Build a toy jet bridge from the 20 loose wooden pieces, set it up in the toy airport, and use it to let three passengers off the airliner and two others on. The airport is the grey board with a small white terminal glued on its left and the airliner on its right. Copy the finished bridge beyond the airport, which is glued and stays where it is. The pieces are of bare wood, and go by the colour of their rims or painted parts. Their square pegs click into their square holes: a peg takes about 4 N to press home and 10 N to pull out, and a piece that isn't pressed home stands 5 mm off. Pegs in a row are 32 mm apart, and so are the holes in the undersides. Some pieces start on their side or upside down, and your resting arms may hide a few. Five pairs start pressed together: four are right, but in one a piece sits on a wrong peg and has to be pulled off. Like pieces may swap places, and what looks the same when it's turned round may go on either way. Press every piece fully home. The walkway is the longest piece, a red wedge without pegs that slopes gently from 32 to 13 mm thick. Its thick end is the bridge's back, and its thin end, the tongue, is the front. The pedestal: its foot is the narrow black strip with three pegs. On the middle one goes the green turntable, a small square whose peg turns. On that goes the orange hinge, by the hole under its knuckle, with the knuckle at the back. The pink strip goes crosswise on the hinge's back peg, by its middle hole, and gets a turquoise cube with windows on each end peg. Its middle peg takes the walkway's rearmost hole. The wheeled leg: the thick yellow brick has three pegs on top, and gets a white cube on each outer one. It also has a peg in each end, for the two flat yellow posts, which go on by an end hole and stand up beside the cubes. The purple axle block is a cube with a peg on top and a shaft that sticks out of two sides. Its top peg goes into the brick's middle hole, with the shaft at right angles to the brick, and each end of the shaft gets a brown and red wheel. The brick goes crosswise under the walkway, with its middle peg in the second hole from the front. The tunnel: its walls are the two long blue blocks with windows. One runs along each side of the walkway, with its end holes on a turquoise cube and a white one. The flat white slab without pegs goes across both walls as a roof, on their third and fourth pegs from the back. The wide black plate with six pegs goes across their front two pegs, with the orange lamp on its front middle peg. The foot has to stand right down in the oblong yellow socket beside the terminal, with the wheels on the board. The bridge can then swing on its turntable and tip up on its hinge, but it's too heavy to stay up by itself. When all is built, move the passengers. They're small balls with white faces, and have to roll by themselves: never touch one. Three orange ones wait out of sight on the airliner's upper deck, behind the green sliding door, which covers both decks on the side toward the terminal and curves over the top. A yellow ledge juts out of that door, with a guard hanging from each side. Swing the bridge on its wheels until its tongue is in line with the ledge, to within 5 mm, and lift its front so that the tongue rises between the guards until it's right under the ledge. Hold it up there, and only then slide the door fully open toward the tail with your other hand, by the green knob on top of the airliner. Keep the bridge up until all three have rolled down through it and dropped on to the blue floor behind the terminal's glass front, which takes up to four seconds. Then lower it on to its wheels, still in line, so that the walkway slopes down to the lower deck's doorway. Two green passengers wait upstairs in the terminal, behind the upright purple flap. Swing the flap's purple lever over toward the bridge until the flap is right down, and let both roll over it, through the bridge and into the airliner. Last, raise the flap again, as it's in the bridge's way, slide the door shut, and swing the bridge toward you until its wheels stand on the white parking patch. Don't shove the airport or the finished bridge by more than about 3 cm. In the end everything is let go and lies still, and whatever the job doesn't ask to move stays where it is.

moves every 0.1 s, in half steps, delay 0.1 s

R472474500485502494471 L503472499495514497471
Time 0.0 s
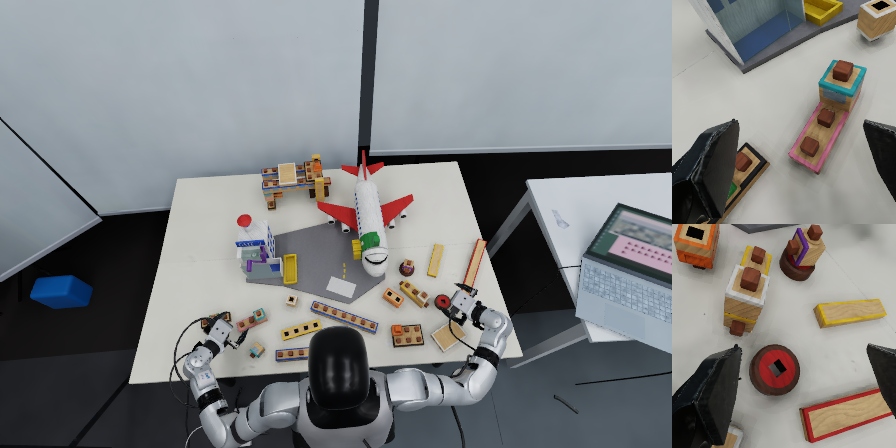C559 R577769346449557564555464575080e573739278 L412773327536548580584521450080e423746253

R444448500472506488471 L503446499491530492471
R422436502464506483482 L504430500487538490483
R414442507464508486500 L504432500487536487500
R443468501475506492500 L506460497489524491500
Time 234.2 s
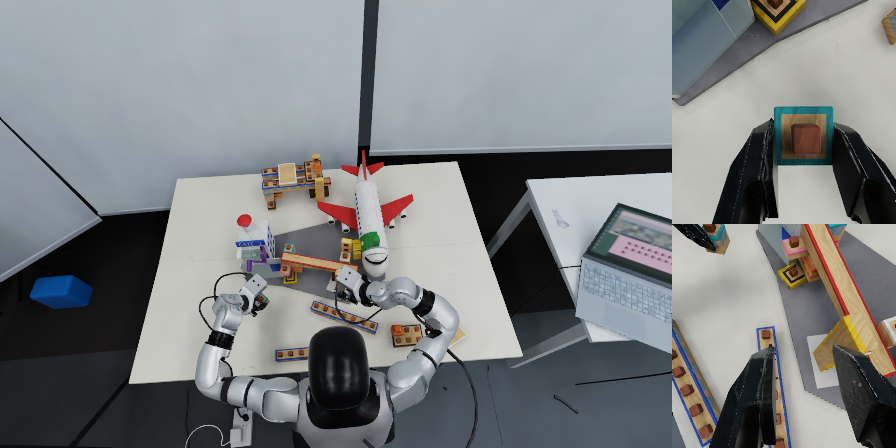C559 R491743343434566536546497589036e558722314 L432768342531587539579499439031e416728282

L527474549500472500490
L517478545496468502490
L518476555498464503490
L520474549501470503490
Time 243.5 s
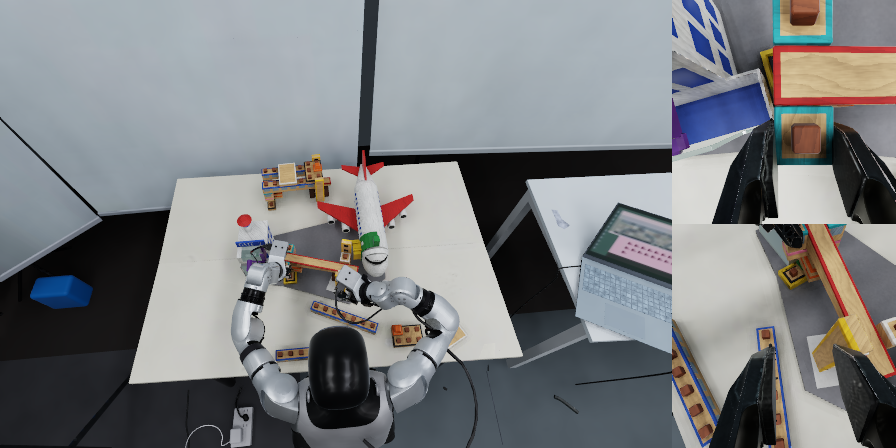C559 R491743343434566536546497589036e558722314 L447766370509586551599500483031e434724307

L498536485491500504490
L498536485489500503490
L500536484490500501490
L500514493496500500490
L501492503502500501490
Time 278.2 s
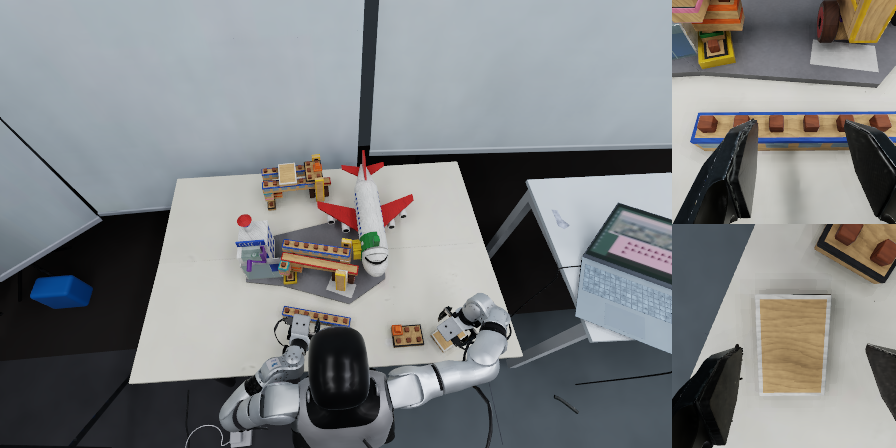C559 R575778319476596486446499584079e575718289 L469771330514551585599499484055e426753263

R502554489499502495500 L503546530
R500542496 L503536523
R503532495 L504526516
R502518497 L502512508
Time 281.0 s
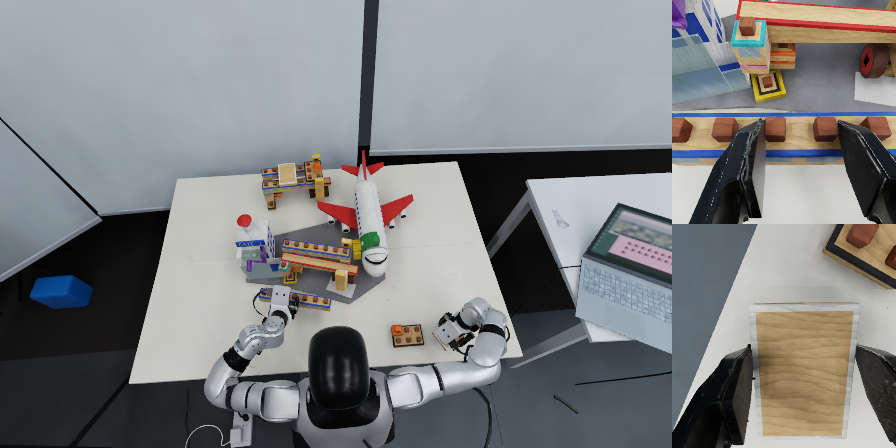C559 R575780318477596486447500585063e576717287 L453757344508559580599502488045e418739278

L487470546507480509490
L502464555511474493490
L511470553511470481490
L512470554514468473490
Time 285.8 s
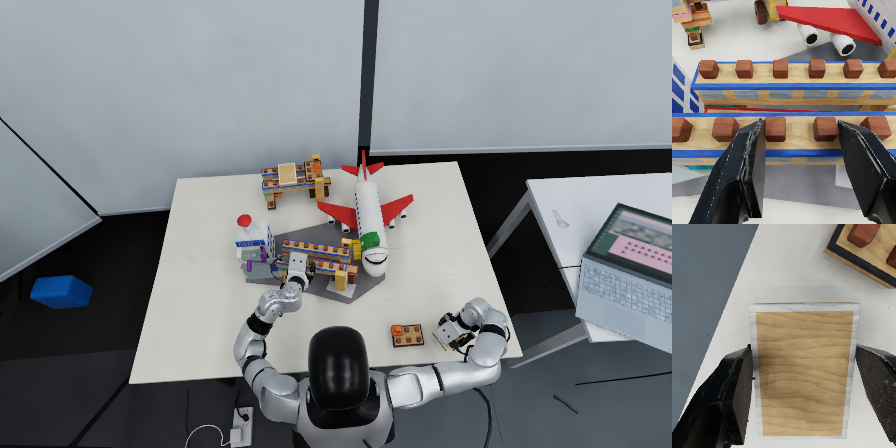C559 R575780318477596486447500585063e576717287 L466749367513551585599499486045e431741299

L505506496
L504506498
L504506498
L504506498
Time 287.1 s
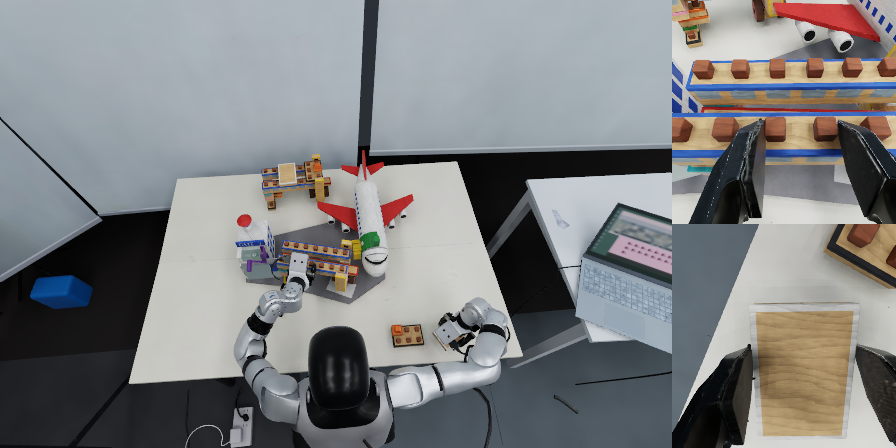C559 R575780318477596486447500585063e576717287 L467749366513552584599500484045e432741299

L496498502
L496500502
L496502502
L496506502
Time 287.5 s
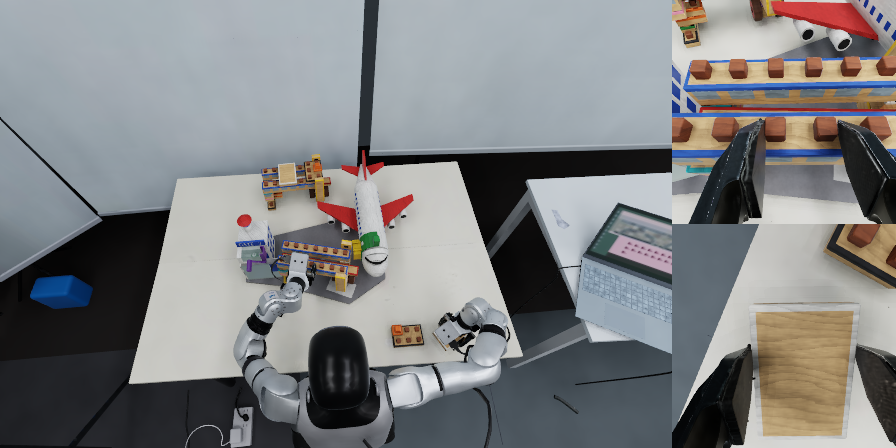C559 R575780318477596486447500585063e576717287 L467749366514552584599500484045e432740299

L497506501
L498504499
L498504499
L498506499
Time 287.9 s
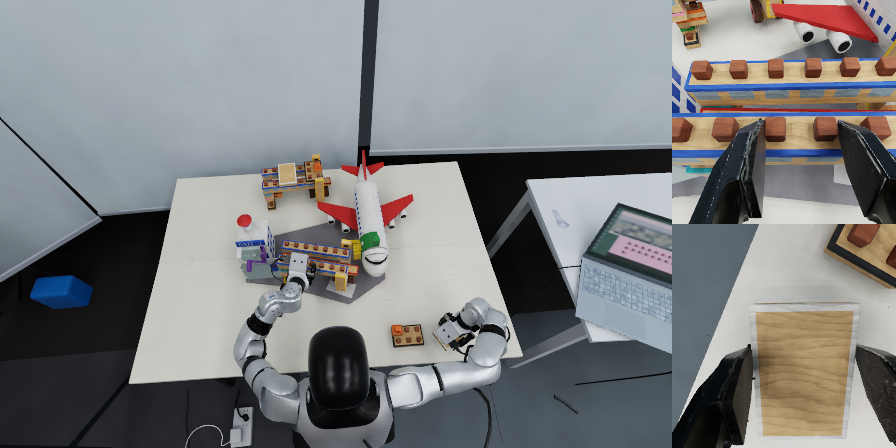C559 R575780318477596486447500585063e576717287 L467749366514551585599499484045e431741299

L497504501
L497504501
L498504499
L498504499
L498500499
L498496499
L498494496
L496494495500496500490
L498494496
L498494499
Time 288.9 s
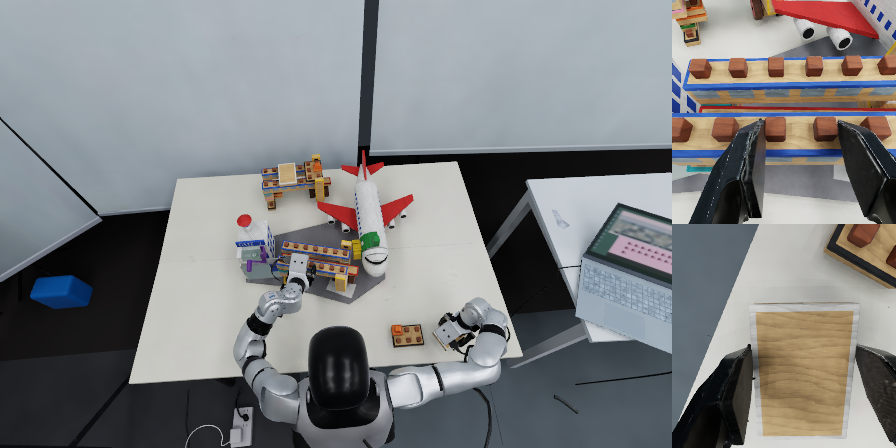C559 R575780318477596486447500585063e576717287 L467750366514552584599500484045e431741299

L497498501
L496500502
L496504502
L498506503
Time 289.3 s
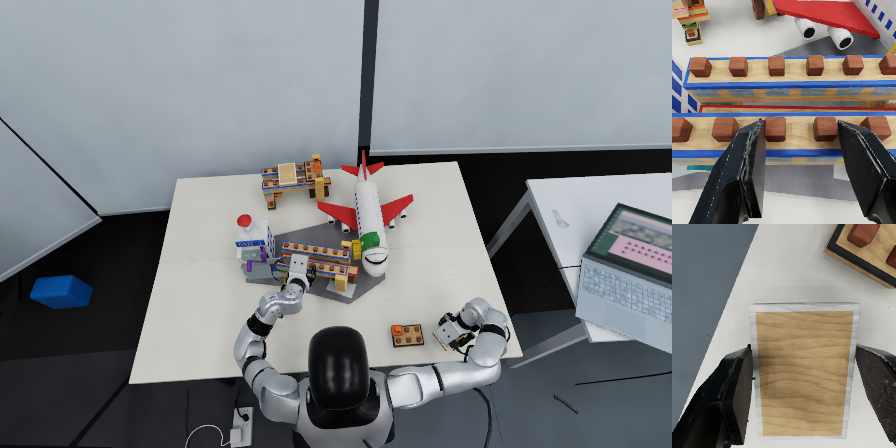C559 R575780318477596486447500585063e576717287 L467750365513552584599500485045e431741299

L499504502
L497504501
L498506499
L498506499
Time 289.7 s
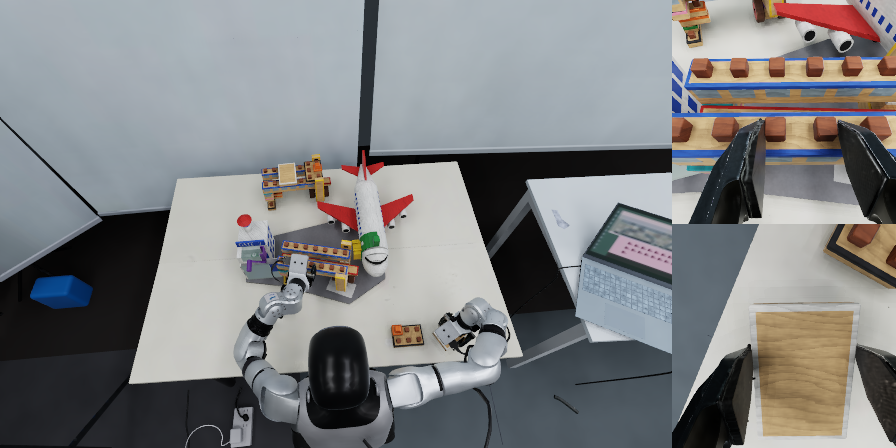C559 R575780318477596486447500585063e576717287 L467750366513551585599500485045e431741299

L498506499
L498506499
L498506499
L498506499
L498500499
L498496499
L499494497
L499494497
L498496499
L497496501
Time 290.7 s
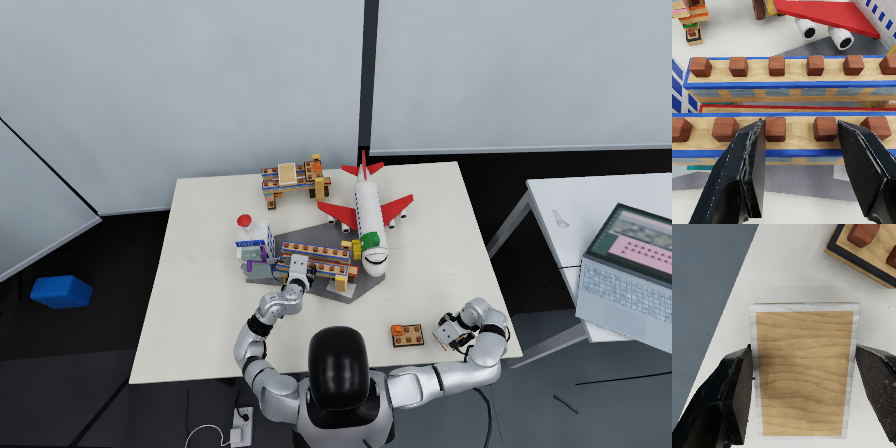C559 R575780318477596486447500585063e576717287 L467750365513552584599500485045e431741299

L497498501
L497502501
L497504501
L496506502
L497506501
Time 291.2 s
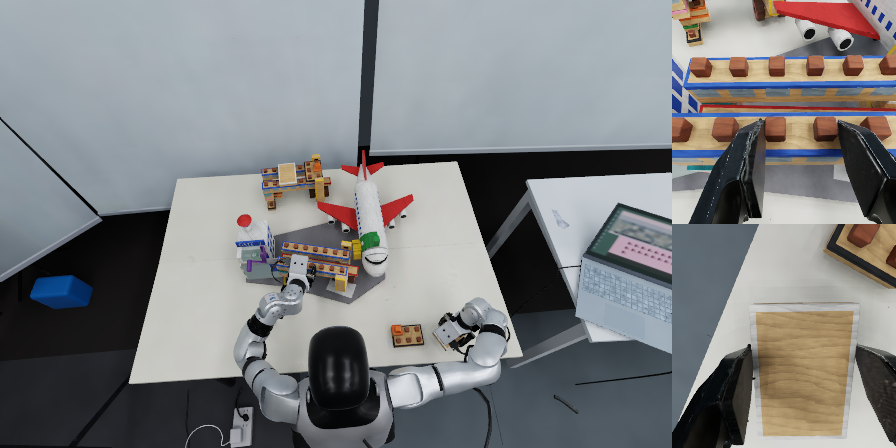C559 R575780318477596486447500585063e576717287 L467750365513551585599500485045e431741299

L497506501
L498506499
L498506499
L498506499
L498506499
L498506499
L498506499
L498500499
L498496499
L498496496
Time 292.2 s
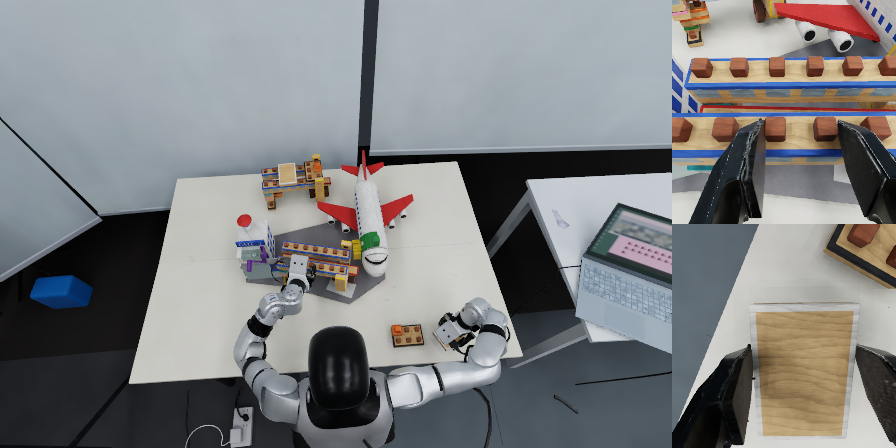C559 R575780318477596486447500585063e576717287 L467750365513551585599500485045e431742298

L497494498
L497496498
L497498501
L497500501
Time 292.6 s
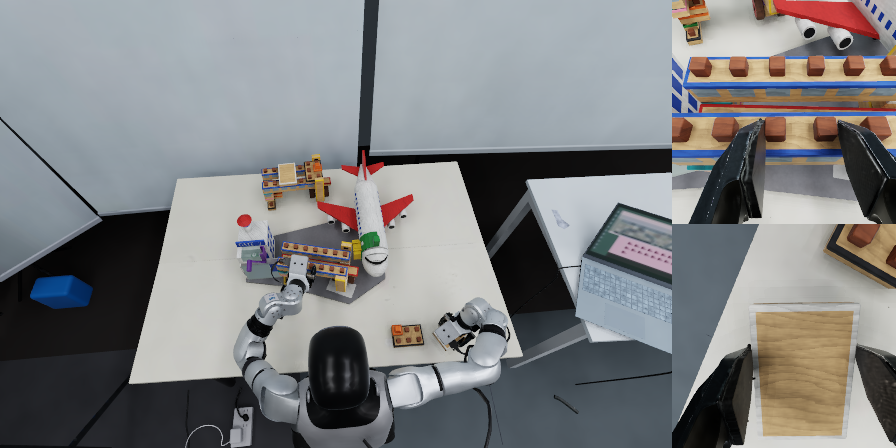C559 R575780318477596486447500585063e576717287 L467750365513552585599500485045e431741299

L497502501
L496506502
L496508502
L497508501
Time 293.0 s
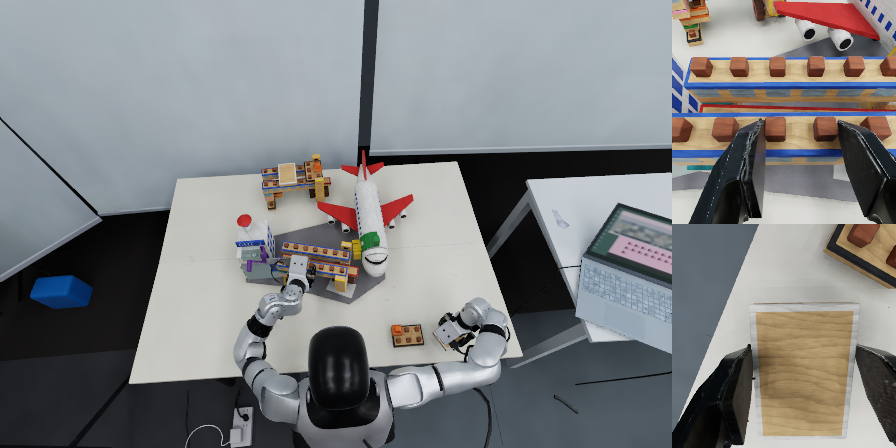C559 R575780318477596486447500585063e576717287 L467750365513551585599500485045e431742298

L498508499
L498508499
L498508499
L498508499
L497508498
L497508498
L498508499
L497504501
L498502503
L500500504
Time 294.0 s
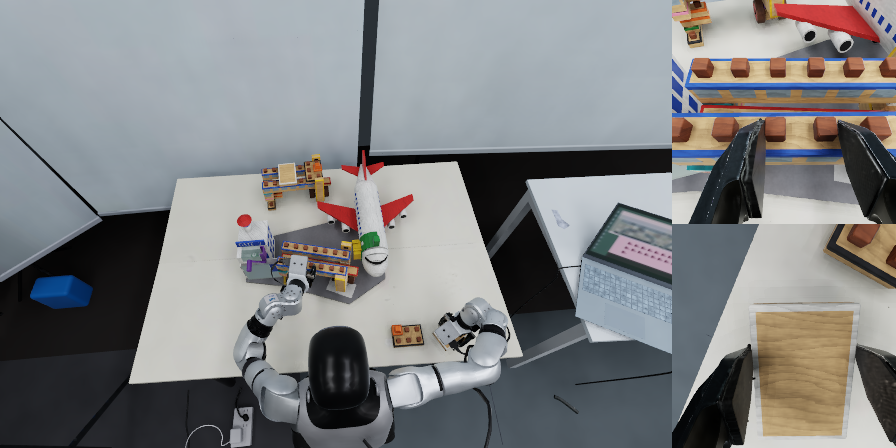C559 R575780318477596486447500585063e576717287 L467750365513550585599500485045e431742298

L500496507
L500496504
L500494504
L500492504
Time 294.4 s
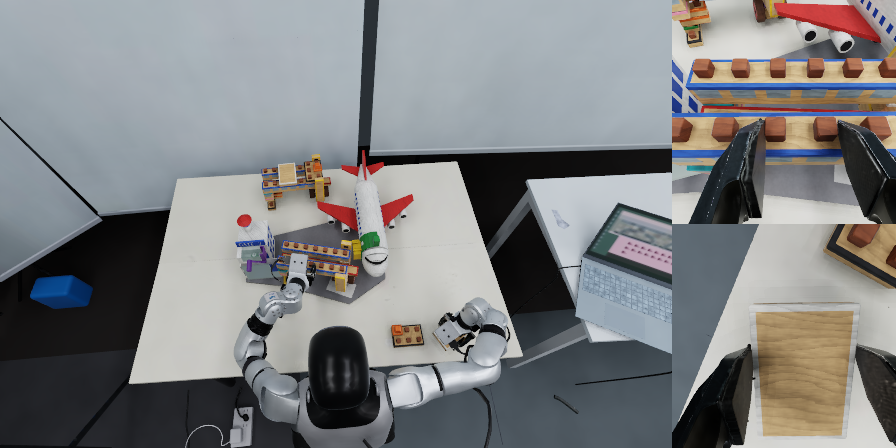C559 R575780318477596486447500585063e576717287 L467750366513551585599499485045e432741299

L501490505
L501492505
L500492504
L501492503
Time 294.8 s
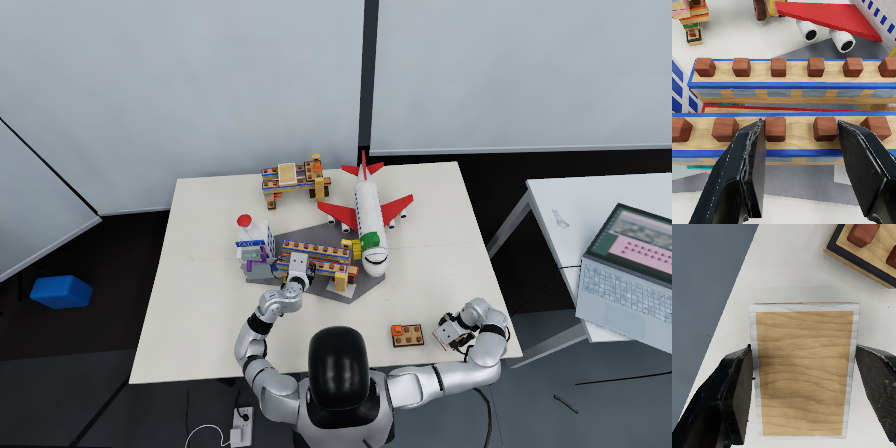C559 R575780318477596486447500585063e576717287 L466749366513552584599499486045e432741300

L501492503
L501492503
L501492503
L502494501
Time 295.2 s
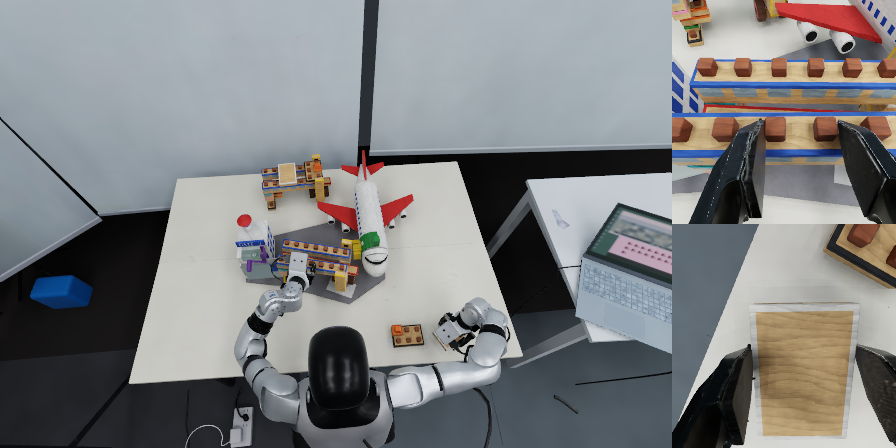C559 R575780318477596486447500585063e576717287 L466749367513552584599499486045e432740300

L502496501
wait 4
L500496500
L500494500
L500492500
L499490502
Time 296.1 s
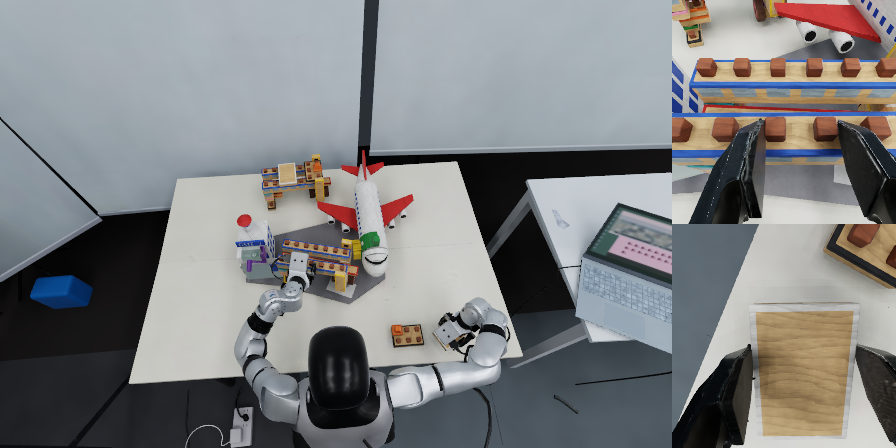C559 R575780318477596486447500585063e576717287 L467749366513552584599500485045e432740300

L499492502
L497494501501502498490
L496496500
L496496500
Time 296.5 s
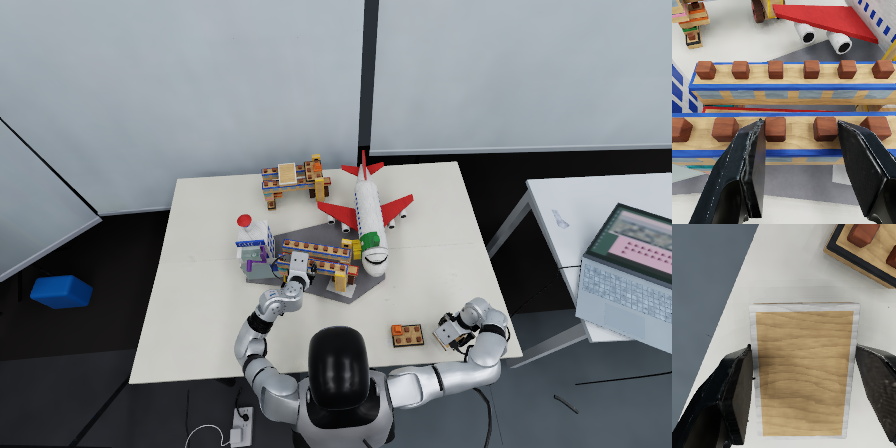C559 R575780318477596486447500585063e576717287 L467748366514552584599500484045e432740300

L495498501
L496500500
hold
hold
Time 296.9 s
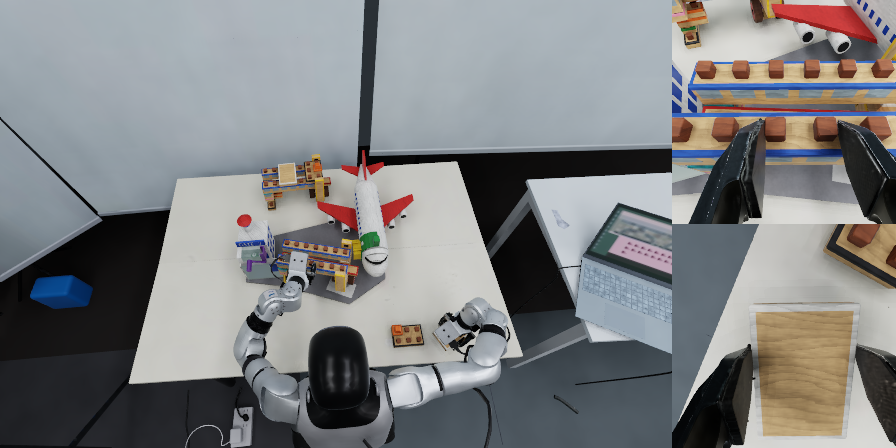C559 R575780318477596486447500585063e576717287 L467748366514552584599499484045e432740300

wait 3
L499502502
hold
L499504502
L497506501
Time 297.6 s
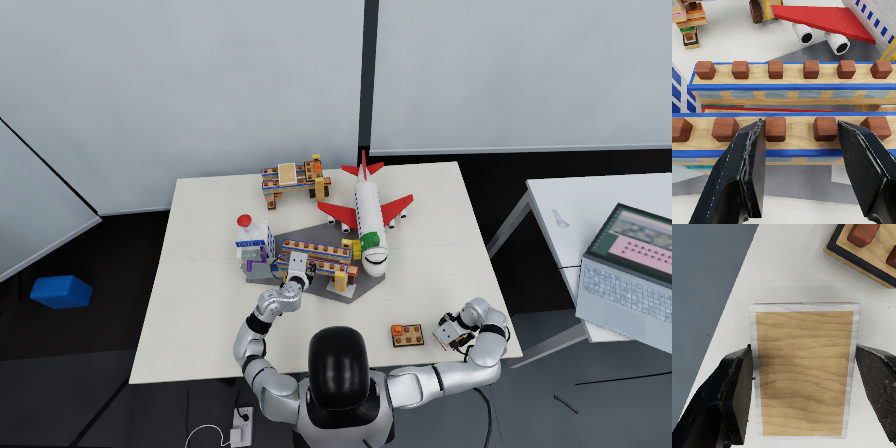C559 R575780318477596486447500585063e576717287 L467748366515552584599499484045e431740300

L499506502
hold
hold
hold
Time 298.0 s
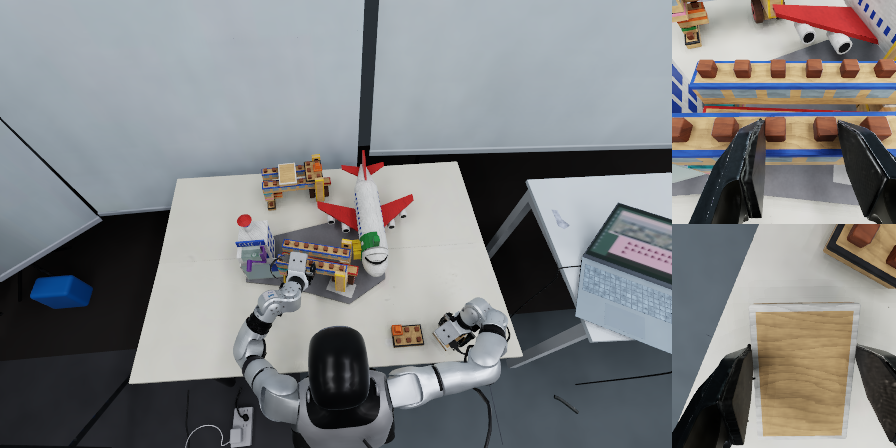C559 R575780318477596486447500585063e576717287 L466749366514552584599499484045e431740299

hold
L500504500500502500490
hold
L498504499
L498504499
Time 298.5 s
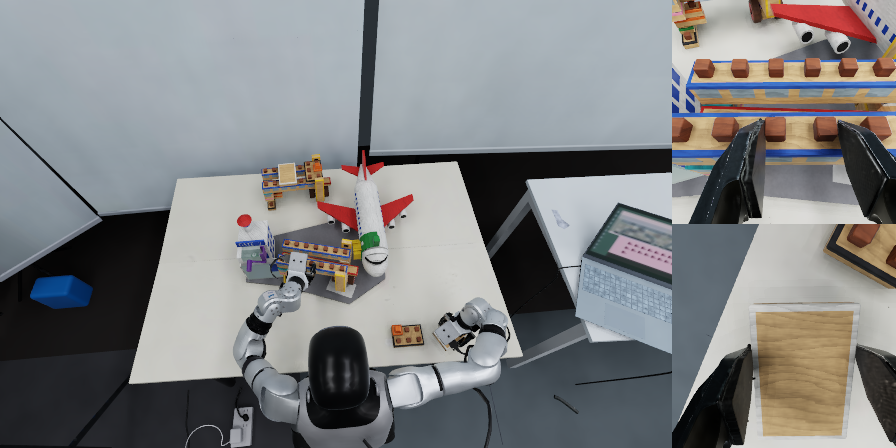C559 R575780318477596486447500585063e576717287 L467749366515552584599499483045e431740299

L498506499
L501506498
L501506498
L501508498
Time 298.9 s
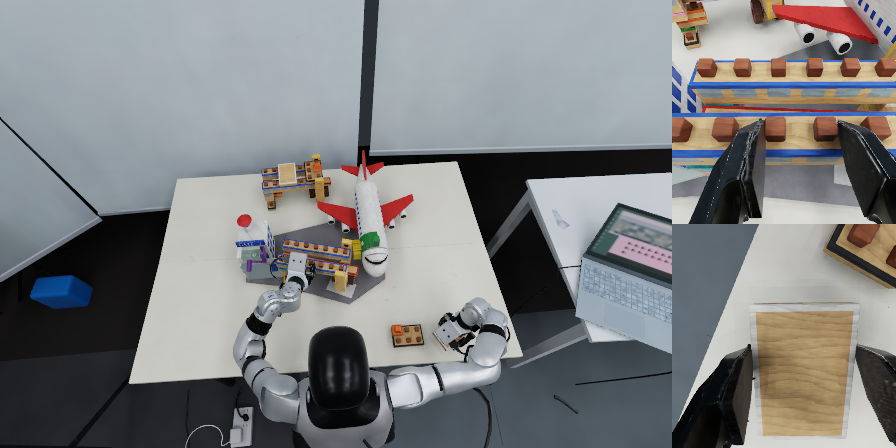C559 R575780318477596486447500585063e576717287 L466749367515551585599499484045e431740299

L501508498
L501508498
hold
hold
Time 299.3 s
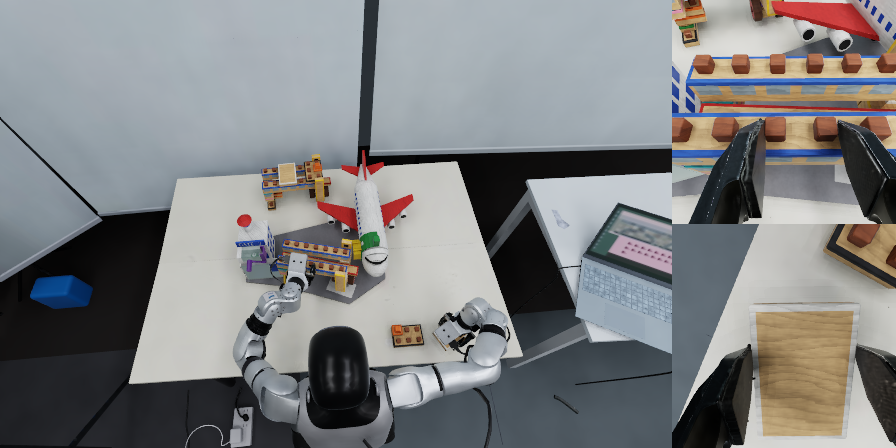C559 R575780318477596486447500585063e576717287 L466750366515552584599499483045e431741299

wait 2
L500510496496500502490
L500522493494502503490
L500530493492502505490
L499534490491502507490
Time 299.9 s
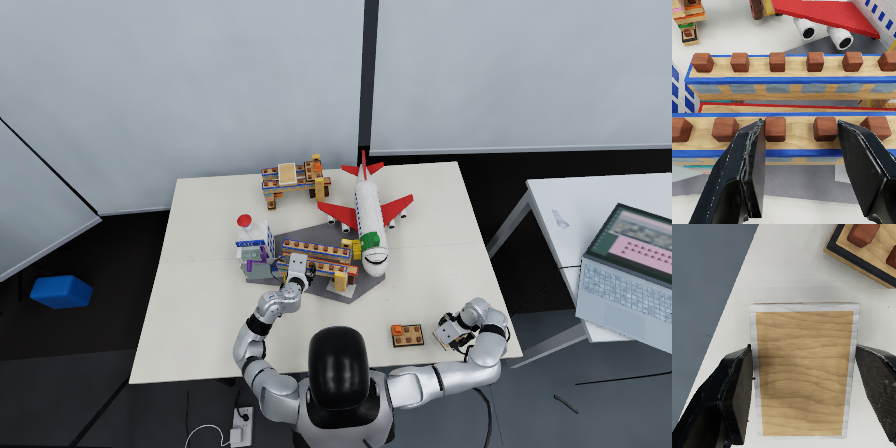C559 R575780318477596486447500585063e576717287 L466751366515552584599499483045e431741299

L498538487489502507490
L498536487489502507490
L499540486486504508490
L498544485486504508490
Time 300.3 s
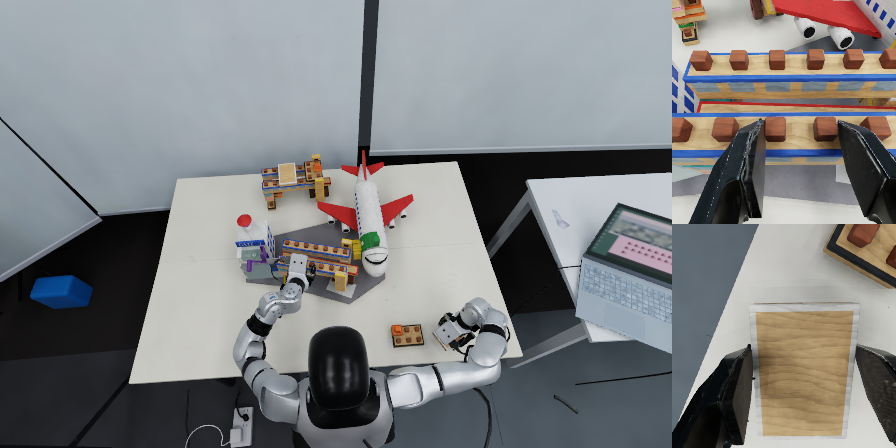C559 R575780318477596486447500585063e576717287 L466751366514552584599499484045e431741298

L498548485486504508490
L497548482485504510490
L497548482485504510490
L496546484483502509490
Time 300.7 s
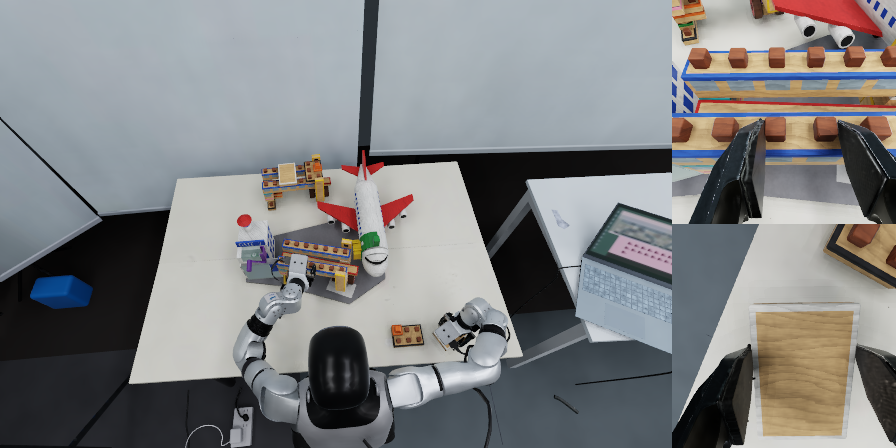C559 R575780318477596486447500585063e576717287 L466752367514552584599499484045e431741298

L496544484483502509490
L497544482484504507490
L496544484486504508490
L496544484486504508490
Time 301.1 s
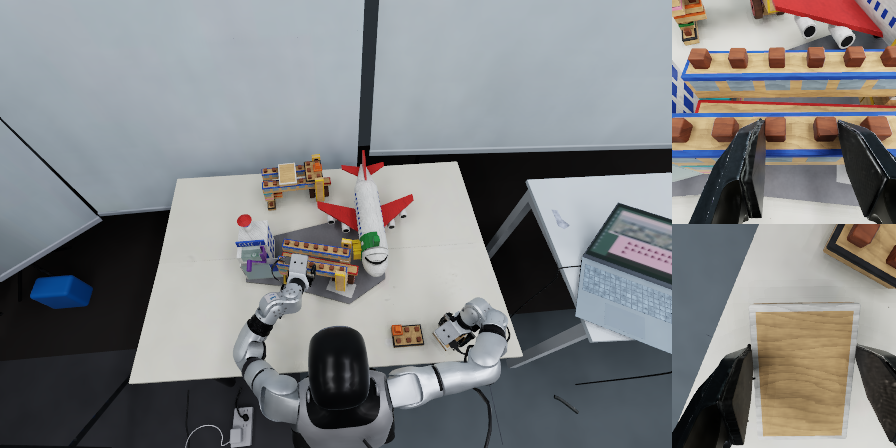C559 R575780318477596486447500585063e576717287 L466752367514552584599499484045e431741298

L497544482485504510490
L497544482483504509490
L500518493494502503490
L501490503503500499490
L501492503503500499521
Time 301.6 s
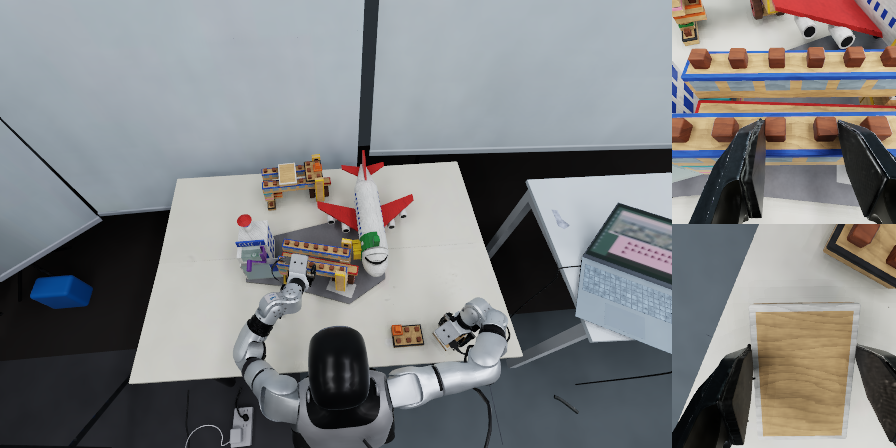C559 R575780318477596486447500585063e576717287 L467752367514551585599499484045e431742298

L502498501500500500521
L500498500500500500516
hold
hold
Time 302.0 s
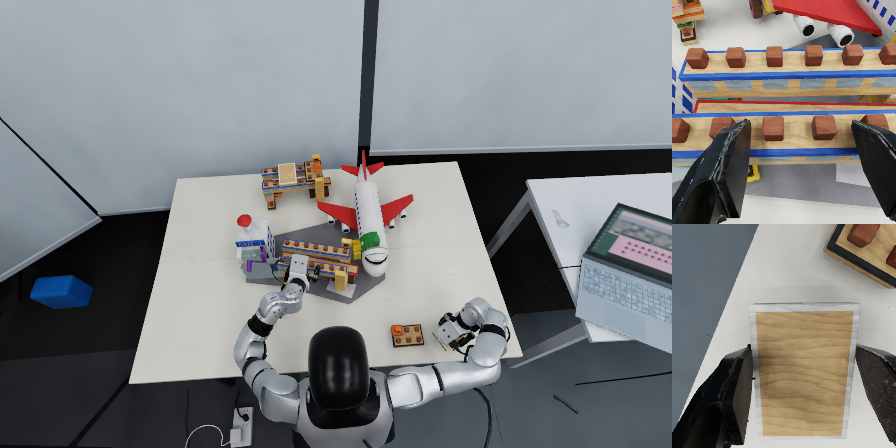C559 R575780318477596486447500585063e576717287 L467752366514552584599500483064e431742298

hold
hold
hold
hold
hold
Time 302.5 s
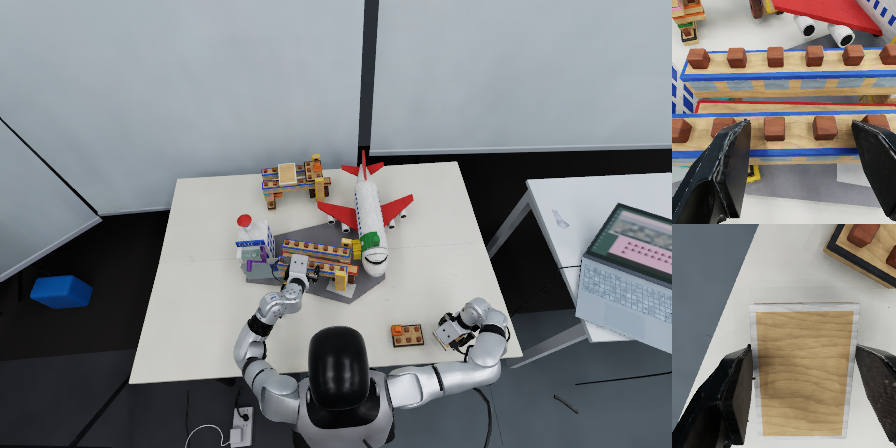C559 R575780318477596486447500585063e576716287 L467752366514552584599500483065e431742298

hold
R474492512499504502490 L500492496
R448482525500508504490 L499482490
R426474535500512507490 L499476486
R448482525499508506490 L500482488
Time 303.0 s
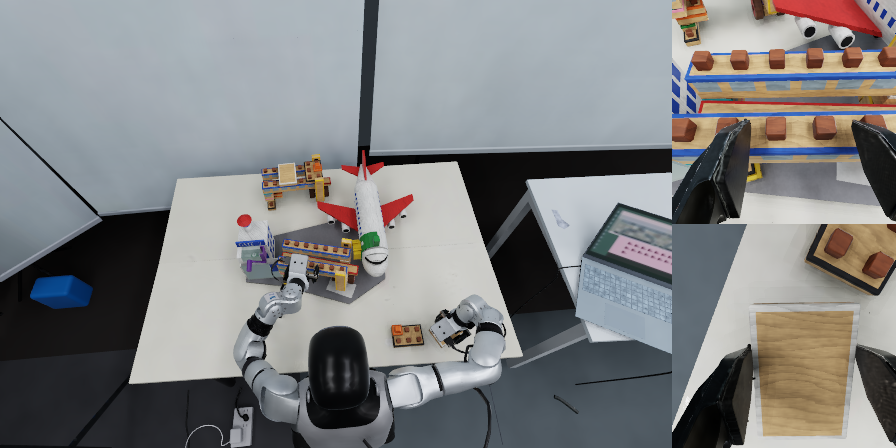C559 R570778320476596487449499586063e576715287 L466750366514552584599500484065e431741299

R445480526499508506490 L499478486
R438478531499510506490 L498468480
R419474535499510509490 L496458475
R444482525500508507490 L501472479
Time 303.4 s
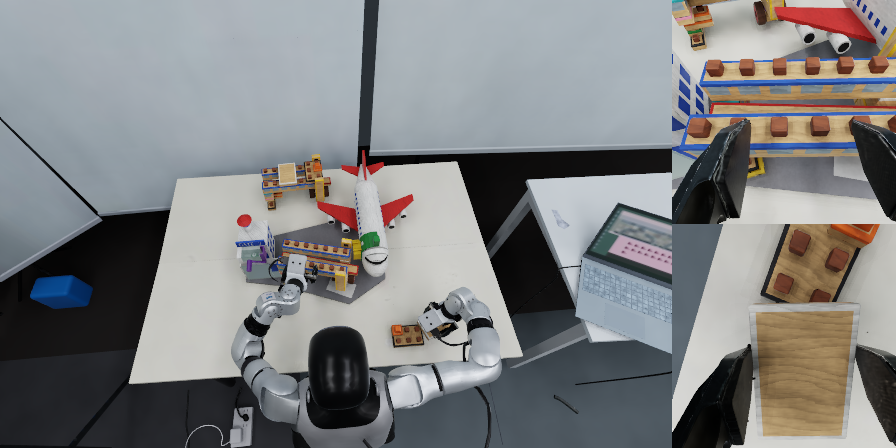C559 R561775325473596487454499589063e575714288 L466745363513551585599501484065e430739299

R440486518499506506490 L502490489e505504503
R431484518500506504490 L502500497e510512503
R411480524501508505490
R440486515500506504490 L494506499
